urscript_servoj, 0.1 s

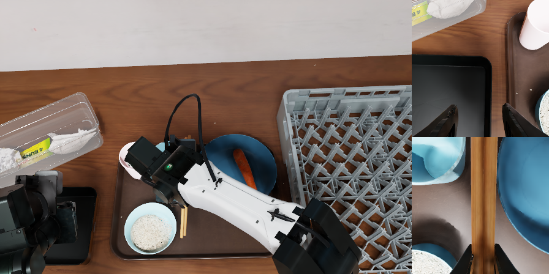R joints 51 114 93 -57 16 50, 312 43 112, 34 -3 -94, -5 -100 1, 13. L joints 12 48 42 -44 9 8, 250 282 180, 66 1 -76, 2 -100 0, 34. Camera 2 -7 879, 50 0 -87, -4 -100 -2
servoj([0.8942, 1.9817, 1.6203, -0.9945, 0.2854, 0.8760]) # right
rq_move(218) # right
servoj([0.2102, 0.8454, 0.7336, -0.7703, 0.1484, 0.1319]) # left
rq_move(160) # left

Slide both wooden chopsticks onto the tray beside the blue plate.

servoj([0.8920, 1.9924, 1.5960, -0.9686, 0.2865, 0.8738]) # right
rq_move(232) # right
rq_move(158) # left
